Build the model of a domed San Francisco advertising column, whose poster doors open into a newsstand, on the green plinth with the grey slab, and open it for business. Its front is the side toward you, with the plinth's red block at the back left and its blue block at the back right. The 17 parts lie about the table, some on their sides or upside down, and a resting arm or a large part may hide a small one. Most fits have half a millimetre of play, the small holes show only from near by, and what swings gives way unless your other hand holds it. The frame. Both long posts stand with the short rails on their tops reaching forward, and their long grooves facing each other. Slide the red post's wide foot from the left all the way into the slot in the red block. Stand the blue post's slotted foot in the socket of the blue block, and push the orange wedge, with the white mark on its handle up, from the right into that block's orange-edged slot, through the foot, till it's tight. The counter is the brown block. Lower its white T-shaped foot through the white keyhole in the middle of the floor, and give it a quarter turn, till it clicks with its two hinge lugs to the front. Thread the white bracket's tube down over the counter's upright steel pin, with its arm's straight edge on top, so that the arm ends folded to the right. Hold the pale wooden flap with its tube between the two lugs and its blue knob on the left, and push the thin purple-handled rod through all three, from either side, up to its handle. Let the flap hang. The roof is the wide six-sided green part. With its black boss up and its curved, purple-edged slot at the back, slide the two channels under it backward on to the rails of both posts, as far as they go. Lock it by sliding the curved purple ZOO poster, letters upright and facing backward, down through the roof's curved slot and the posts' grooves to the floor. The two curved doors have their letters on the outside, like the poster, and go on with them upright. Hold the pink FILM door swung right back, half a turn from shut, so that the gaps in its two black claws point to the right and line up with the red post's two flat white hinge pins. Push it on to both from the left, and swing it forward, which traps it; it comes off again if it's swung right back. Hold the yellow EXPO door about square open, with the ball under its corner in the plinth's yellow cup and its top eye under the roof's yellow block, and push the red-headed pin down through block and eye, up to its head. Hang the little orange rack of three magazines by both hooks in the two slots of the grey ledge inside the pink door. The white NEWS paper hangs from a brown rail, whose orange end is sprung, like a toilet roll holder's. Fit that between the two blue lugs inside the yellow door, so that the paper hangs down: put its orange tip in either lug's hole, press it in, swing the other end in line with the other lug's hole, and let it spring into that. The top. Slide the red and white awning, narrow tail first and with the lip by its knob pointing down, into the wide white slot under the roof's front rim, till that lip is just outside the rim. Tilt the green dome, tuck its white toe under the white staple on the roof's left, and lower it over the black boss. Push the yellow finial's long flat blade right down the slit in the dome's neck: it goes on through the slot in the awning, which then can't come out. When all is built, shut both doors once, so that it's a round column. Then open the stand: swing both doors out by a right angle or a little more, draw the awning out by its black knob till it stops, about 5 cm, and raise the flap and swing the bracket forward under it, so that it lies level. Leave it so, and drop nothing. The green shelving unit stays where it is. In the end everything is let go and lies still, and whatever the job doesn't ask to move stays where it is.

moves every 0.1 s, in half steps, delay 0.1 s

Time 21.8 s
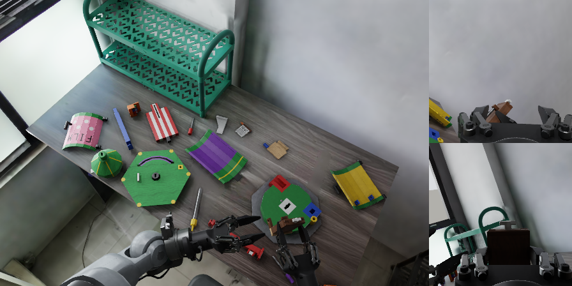C559 R545717320479487597590536524060e577699162 L529709318594473519496435424078e399690247

R504486499501480528490 L487536484475490474500
R502486500501480530490 L489538484475490474500
R502488500501480530490 L489538484477490473500
R502488502503480530490 L494526491488494486500
R502488502503480530490 L500514498495498497500
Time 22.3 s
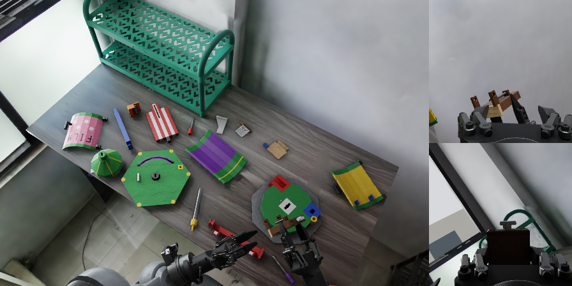C559 R545712319465477591567561542060e582699167 L526718313584456533484423438078e409696238

R500486502501482530490 L499500504
R498486502501482530490
R496486501501480530490
R496488503501480532490
R494486501503480532490
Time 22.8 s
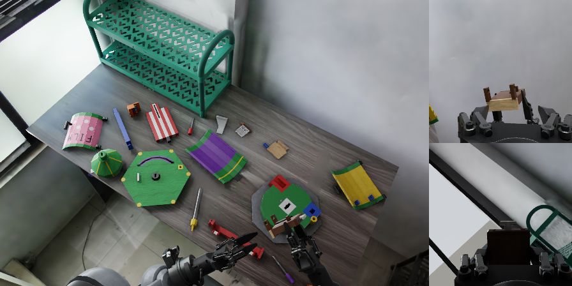C559 R545709319457465583538576552060e583702173 L526718314584456533484423438078e410696237

R490488502503480532490
R488496500502486522490
R486504500500492512490
R483506497500494510490
R483504497502494510490
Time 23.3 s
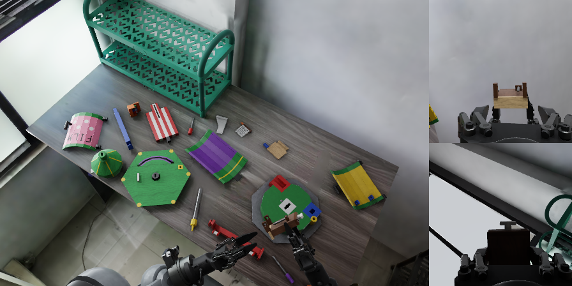C559 R543708318455456578518581556060e582704179 L526718314583456533484423438078e410696237

R483504497501494508490
R485506496499494508490
R489504498499496506490
R494502499
hold
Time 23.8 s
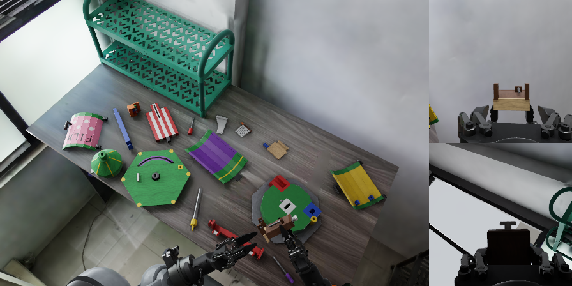C559 R541710317454454576512582556060e580705181 L526718314583456533484423438078e410697238

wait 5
L517492507
L531486515
L537480514
L530484509499502496500
L521488505
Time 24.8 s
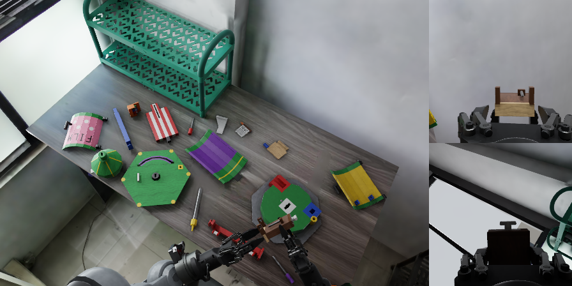C559 R541709317454454576512582557060e580706181 L532715317583455533483423438078e412699239

L517492505
L517494503
L517492503
L516492501e498502512
L516492501e496502515
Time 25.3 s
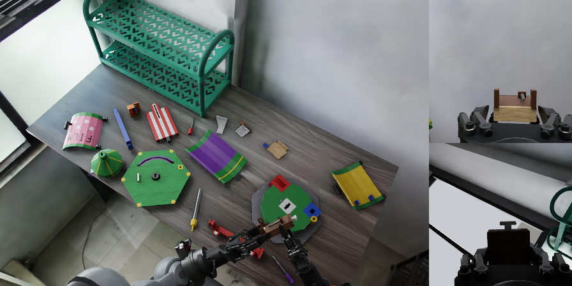C559 R541709317454454576512582557060e580706181 L535714319583455534483423439078e414700240

L514492502
L511492502
L506496501
L504498497
hold
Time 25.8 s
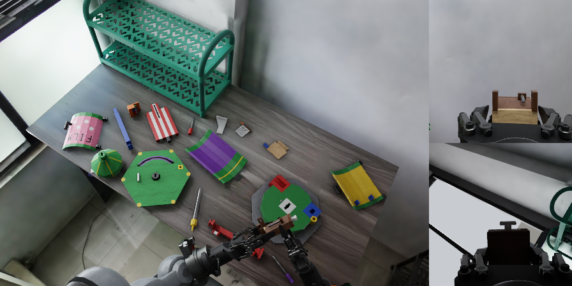C559 R541709317454454576512582557060e580706181 L537712319583455533483423438078e414701242

hold
L502500498500500500460
L502500498500500500460
L502500498500500500460
L502500500500500500460
L502500500500500500460
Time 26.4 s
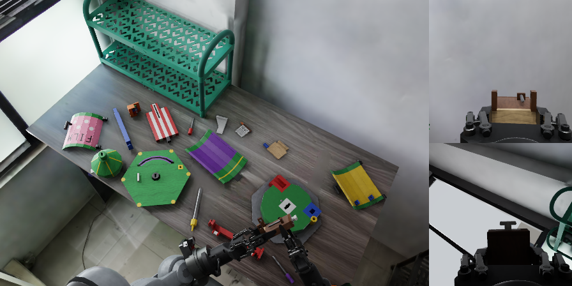C559 R541709317455454576512582556060e580706181 L537712319583455533483423438062e414701242

L502500500500500500460
hold
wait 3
R500498500500500500514
R500498500500500500511
R500500500500500500509
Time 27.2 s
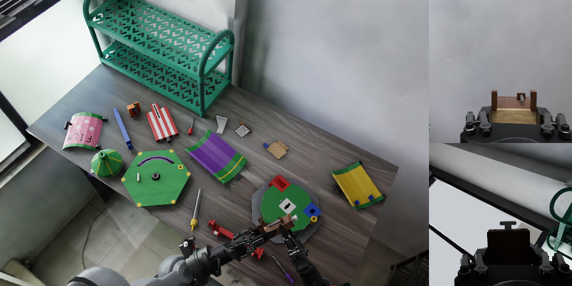C559 R541709317455454576512581557068e580706181 L537713319583455533483423438062e415701242

hold
hold
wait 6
R515514477
R529528457
R528530463
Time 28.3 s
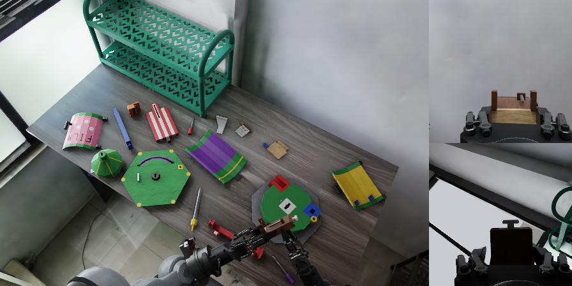C559 R543711313454453576511581557070e581705179 L537712319583455533483423438062e414701243

R525532480496508486500
R524534486494514477500
R523538492491516471500 L503506506508508511490
R516534499491516469500 L508512511518516521490
R511528504493518467500 L511508518524520524490
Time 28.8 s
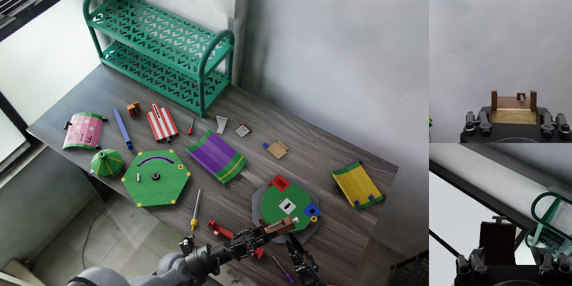C559 R547720311456467583534580550070e583701172 L538714320588460526485425435062e412700247

R511528504491518467500 L513506518524520522490
R509528503491516469500 L513508516524518522490
R511528502493516469500 L513510516524518524490
R511528504491518469500 L512510514522520525490
R509528505491518469500 L513508516522520523490
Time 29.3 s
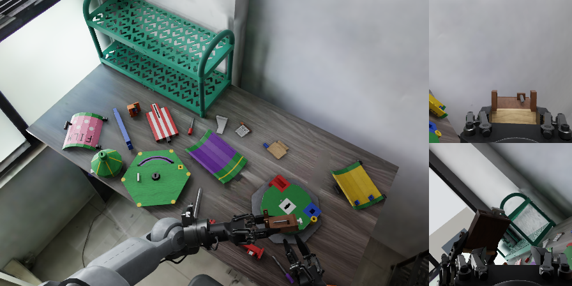C559 R549729314464487592563569535070e584698165 L541717324597478502488437423062e407697265

R509526505493516469500 L514508514524520522490
R509528505491516469500 L513510516524520522490
R507528505491516469500 L513510516524520524490
R503526506493516469500 L513510516522520525490
R503526508493518469500 L513508516522520523490
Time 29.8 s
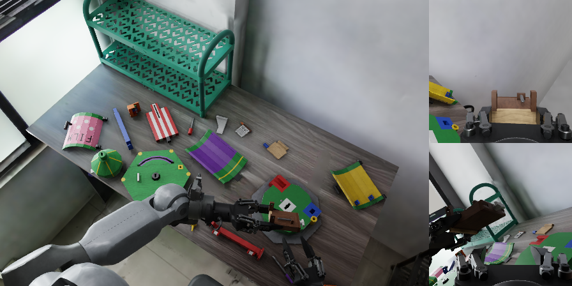C559 R552737316478504597586548518070e582697161 L544721327598501482485451414062e406693282

R501526508491518471500 L513510516524520522490
R501524508491516471500 L511512518524518522490
R501526508491516471500 L511510516524518522490
R501526508493516471500e458520505 L513510516522520525490
R501528508491518471500 L513510516522520525490
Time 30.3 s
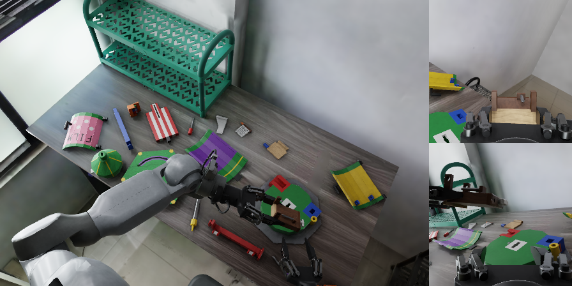C559 R554745318495515599597524501070e576699161 L546724330592525469479464409062e410689297

R504530510491518471500 L513510518524520522490
R500528510491516471500 L511512518524520522490
R497518507495510485500 L511510518522520523490
R493502505 L511510518522520523490
L513512518522520523490
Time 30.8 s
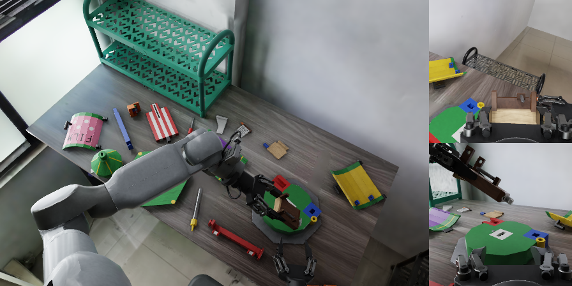C559 R554751320511521597599503488070e568703164 L549728335575553461468478408062e419683313

L515510516522520523490
L513510518524518524490
L513510518524518524490e547464555
L515510516522520523490e551460553
L513512518522522523490
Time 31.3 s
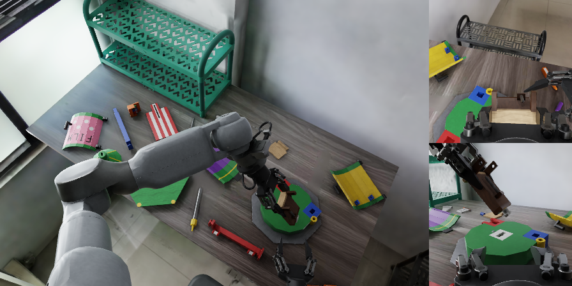C559 R554751320511521597599503488070e567703164 L551731338556574463457488411062e430676325

L513512516522520525490
L511512518522520525490
L513512518524520522490
L511512520524520522490
L511512516522520525490e565446536
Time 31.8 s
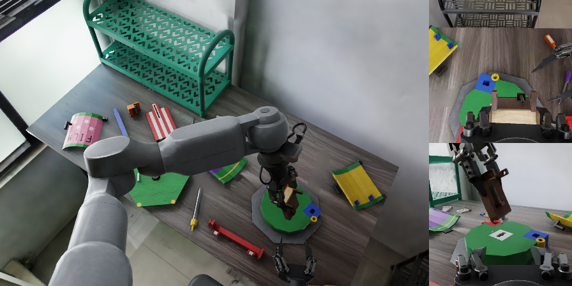C559 R554751320511521597599503488070e567703164 L554735343532590471443494418062e445668335

L511512518522518525490e569440536
L510512523524520524490
L507514521524520524490
L511516518522520525490
L509518519522518523490e573452511
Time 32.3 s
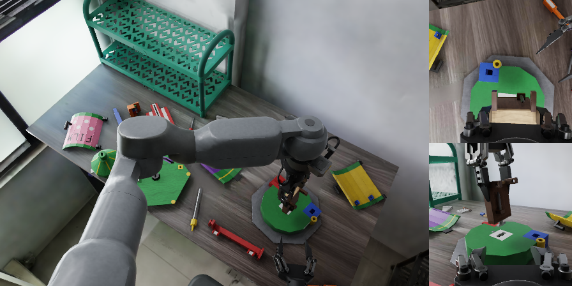C559 R554751320511521597599503488070e567703164 L556739347505599489429495430062e462656341

L506512513514510514490e548456508
L500512512507504505490
L497516509
L498518502
L500518498e511486502
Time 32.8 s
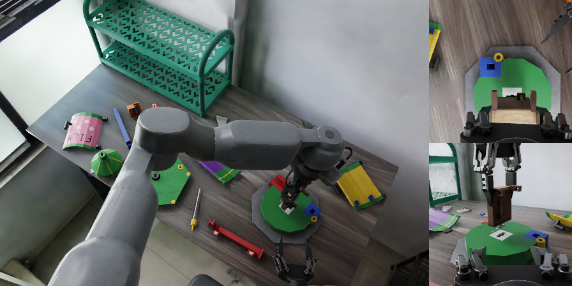C559 R554751320511521597599503488070e567703164 L557742349499600495426496433062e470651342

L500518500e513482504
L499514506
L501508504
L502504500
L502504498
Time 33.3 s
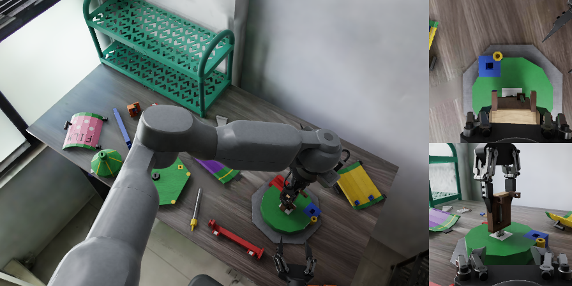C559 R554751320511521597599503488070e567703164 L557745349499600495426496433062e471649342

L502504498
L502504498
hold
hold
hold
L500502500
L500504500502498500490
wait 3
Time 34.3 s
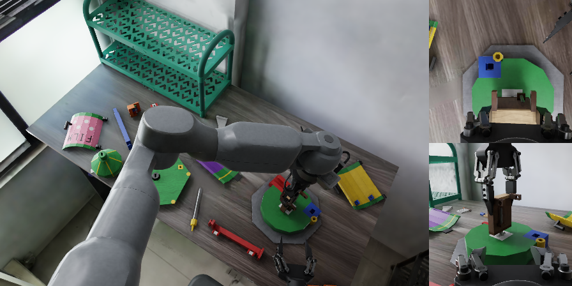C559 R554751320511521597599503488070e567703164 L557746349499600495426496432062e471650342

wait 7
L500506502
L500512502
L498512500
L498512500
L498514500
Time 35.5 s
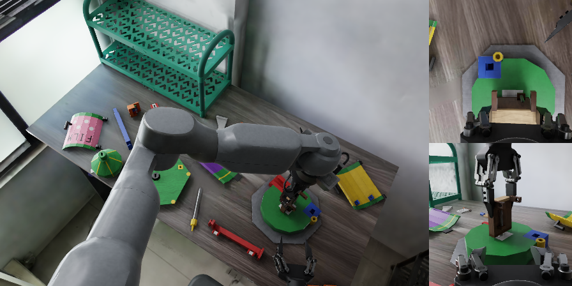C559 R554751320511521597599503488070e567703164 L557748349499600496426496432062e471650342

L498514500e504490501
L498508500e505488503
L500500500
hold
hold
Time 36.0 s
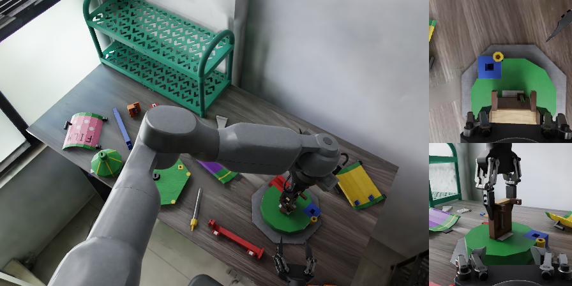C559 R554751320511521597599503488070e567703164 L557748349499600496427496432062e472649342

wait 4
L500500500500516500490
L500500500500532500490
L498500500500538500490
L500500500500538500490
L500500500500538500490
L500500500500538500490
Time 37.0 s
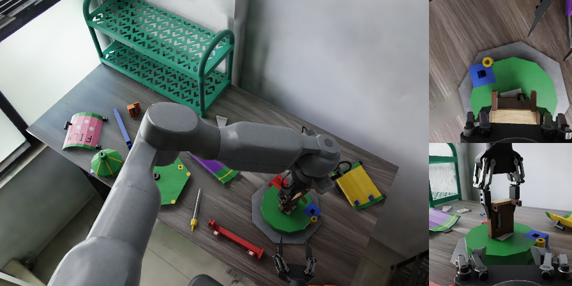C559 R554751320511521597599503488070e567703164 L557748349497600496409496460062e473646343

L500500500500538500490
L500500500500538500490e503476506
L500500500500538500490e503476506
L500500500502538500490
L500500500502540498490
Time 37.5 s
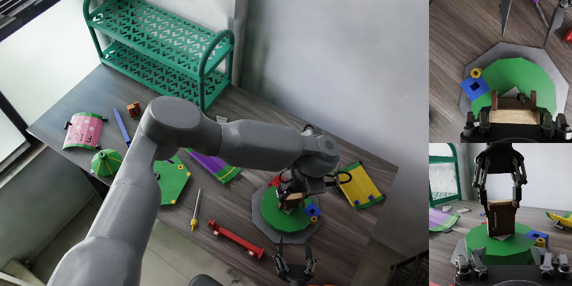C559 R554751320511521597599503488070e567703164 L556748349496600496401496490062e473643343

L500500500500540498490
L502500500500538500490
L502500502500536500490
L502500500500538500490
L502500500500538498490
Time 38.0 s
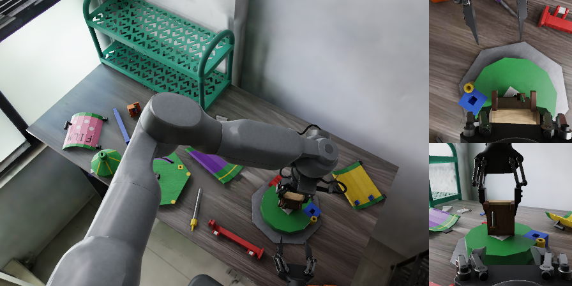C559 R554751320511521597599503488070e567703164 L556748349495600498404496526062e473640344

L502500500500538498490
L502500500500538498490
L502500500500538500490
L502500500500538500490
L502500500500538498490
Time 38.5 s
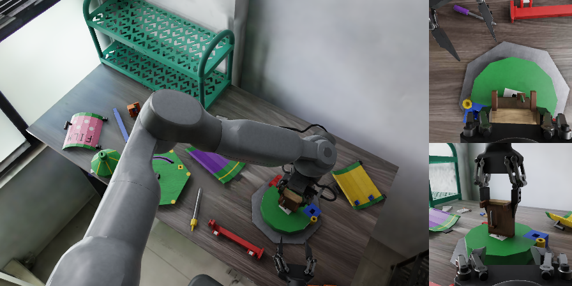C559 R554751320511521597599503488070e567703164 L555748349494600500421496562062e473638344

L502500500500536498490
L502500498500520500490
Le506488501
Le506490501
hold
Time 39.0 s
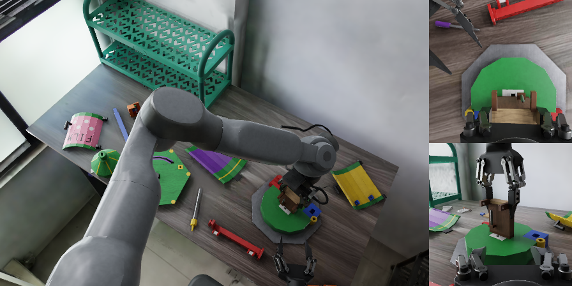C559 R554751320511521597599503488070e567703164 L555748349494600501432495573062e474636344

hold
L502500500500500498514
L502500500500500498511
L502500498500500500509
hold
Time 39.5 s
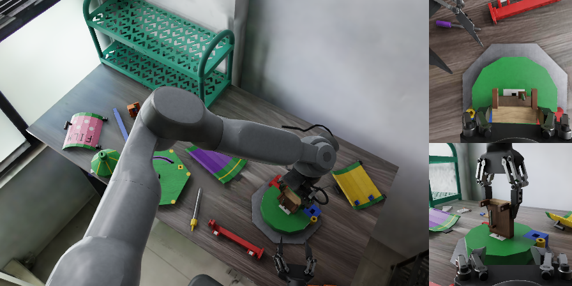C559 R554751320511521597599503488070e567703164 L556749349495600501432496574071e474636344

hold
hold
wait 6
L500468502
L498436502
L503430506495490497464
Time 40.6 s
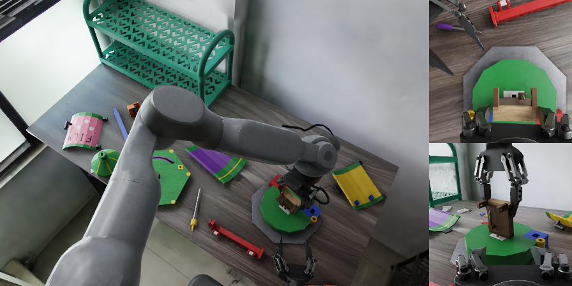C559 R554751320511521597599503488070e567703164 L555745348494600501432495573071e474634344

L503444504489480498464
L499472504486472498475e498470500
L503488508485466496492e498482500
L495500509484466499500
L495502505482466499500
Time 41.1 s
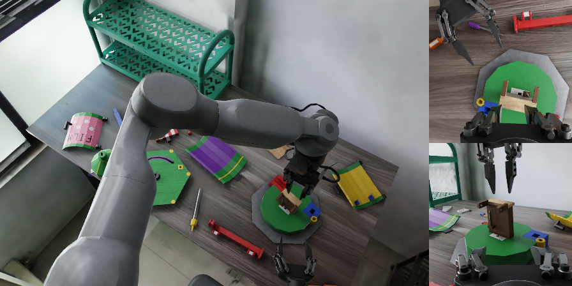C559 R554751320511521597599503488070e567703164 L556736347498599487418505556037e471628345

L486502504484464499500
L482502499484466499500
L468504491482466499500
L459506486482466499500
L442508479484468499500
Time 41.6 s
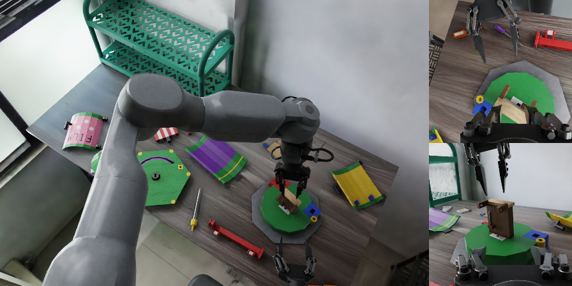C559 R554751320511521597599503488070e567703164 L552736347506596472404514526036e463630346

L435508472484470499500
L453506475488482498500e437518496
L453506475489484498500e436520492
L447506470488478498500
L441508475488478500500
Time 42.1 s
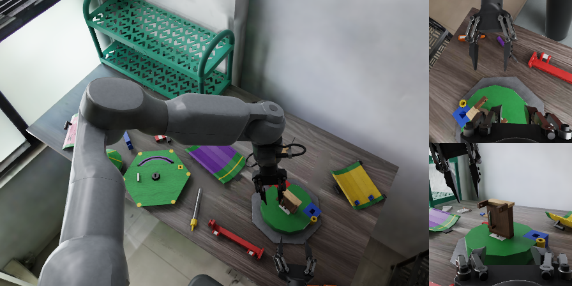C559 R554751320511521597599503488070e567703164 L539737342515592463401517502036e446633345

L443506473488480498500
L438506469486476498500
L439510475488478500500
L443510471488480498500
L440508469484476499500
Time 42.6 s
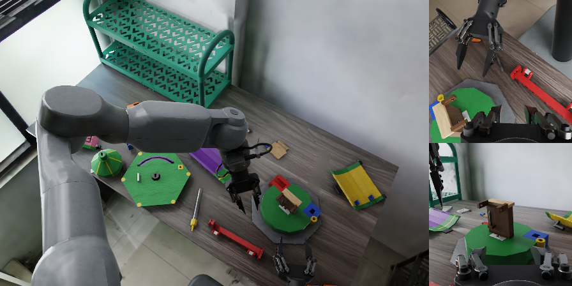C559 R554751320511521597599503488070e567703164 L524738335526586457404517478036e425634339

L446510476488478500500
L456514477488476498500e442514469
L455516475483470497500e439516463
L456528481480466499500
L469530487482468499500
